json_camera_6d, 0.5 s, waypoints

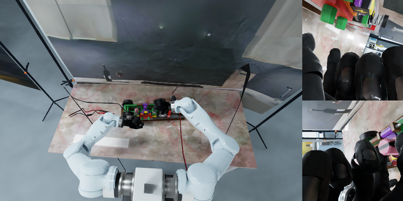R 50 30 1191, -15 -16 98, 99 -3 15, 14, tips -25 -128 201, -2 -153 185, -6 -127 125, 12 -123 117, 18 -112 91. L -82 170 1269, 45 12 89, 89 3 -45, 30, tips -11 127 211, 7 154 200, 4 121 123, 13 120 110, 29 119 94. Camera 1274, 0 -54 -84
{"right": {"position": [0.050, 0.030, 1.191], "rotation": [-0.005, -0.987, -0.160, 0.988, -0.030, 0.150], "gripper": 0.014, "thumb": [-0.025, -0.128, 0.201], "index": [-0.002, -0.153, 0.185], "middle": [-0.006, -0.127, 0.125], "ring": [0.012, -0.123, 0.117], "little": [0.018, -0.112, 0.091]}, "left": {"position": [-0.082, 0.170, 1.269], "rotation": [0.083, -0.992, 0.095, 0.890, 0.031, -0.454], "gripper": 0.030, "thumb": [-0.011, 0.127, 0.211], "index": [0.007, 0.154, 0.200], "middle": [0.004, 0.121, 0.123], "ring": [0.013, 0.120, 0.110], "little": [0.029, 0.119, 0.094]}}

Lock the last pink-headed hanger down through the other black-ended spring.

{"right": {"position": [0.030, 0.028, 1.200], "rotation": [-0.087, -0.973, -0.215, 0.984, -0.118, 0.135], "gripper": 0.000, "thumb": [-0.025, -0.128, 0.201], "index": [-0.002, -0.153, 0.185], "middle": [-0.007, -0.127, 0.124], "ring": [0.012, -0.123, 0.117], "little": [0.018, -0.112, 0.091]}, "left": {"position": [-0.082, 0.170, 1.269], "rotation": [0.083, -0.992, 0.094, 0.890, 0.032, -0.454], "gripper": 0.031, "thumb": [-0.010, 0.128, 0.210], "index": [0.007, 0.154, 0.199], "middle": [0.004, 0.121, 0.123], "ring": [0.013, 0.120, 0.110], "little": [0.028, 0.119, 0.094]}}
